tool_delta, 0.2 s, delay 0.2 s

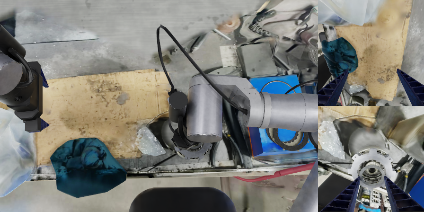R 98 862 143, -1 100 0, 85 1 52, 53. L -293 781 218, 0 100 0, -11 0 99, 103. Camera 944, 0 96 27, 100 0 0

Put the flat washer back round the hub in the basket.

R499500507500500500494 L500500500500500500501
